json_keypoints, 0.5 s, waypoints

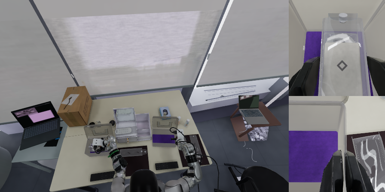R 352 -275 79, 64 -7 -76, -10 -99 0, 2. L 340 352 43, 6 74 -67, 100 -2 6, 57. Camera -46 6 1071, 65 -4 -76, -7 -100 0
{"right": {"points": [274.7, -267.4, 170.3, 353.0, -264.3, 78.8, 350.8, -286.7, 78.8]}, "left": {"points": [332.7, 262.8, 123.3, 378.2, 351.2, 45.8, 301.2, 352.7, 40.8]}}

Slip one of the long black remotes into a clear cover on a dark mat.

{"right": {"points": [245.1, -249.9, 172.0, 322.4, -257.3, 79.9, 317.9, -276.7, 79.8]}, "left": {"points": [331.6, 267.6, 172.4, 378.7, 355.3, 93.9, 297.4, 356.3, 88.6]}}
